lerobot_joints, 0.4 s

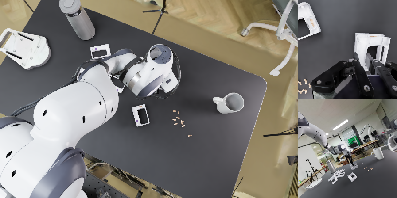R joints 7 38 -14 -104 16 140 50, 643 -73 58, 0 0 -100, 92 38 0, 21. Camera 400 -163 964, 18 9 -98, 47 -88 0
{"j1.pos": 6.8, "j2.pos": 38.1, "j3.pos": -14.1, "j4.pos": -104.2, "j5.pos": 15.5, "j6.pos": 140.4, "j7.pos": 50.3, "grip.pos": 24}

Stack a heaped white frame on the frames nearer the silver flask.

{"j1.pos": 6.9, "j2.pos": 38.5, "j3.pos": -13.9, "j4.pos": -104.2, "j5.pos": 15.4, "j6.pos": 140.8, "j7.pos": 50.5, "grip.pos": 1}
